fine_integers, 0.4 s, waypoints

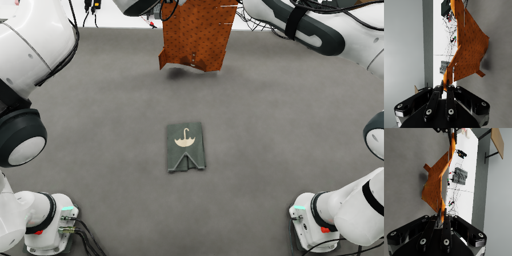R 677 -155 502, 55 16 -82, 82 8 57, 11. L 684 64 506, 72 1 -69, -69 -7 -72, 12. Camera -49 4 1023, 39 -3 -92, -1 -100 3
67711,-15452,50212,17958,20437,7292,1138,68382,6400,50559,-18168,16849,-7647,1168

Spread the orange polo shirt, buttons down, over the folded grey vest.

71732,-11473,50212,17115,19013,8282,17,70407,10890,50059,-18384,17854,-7529,36
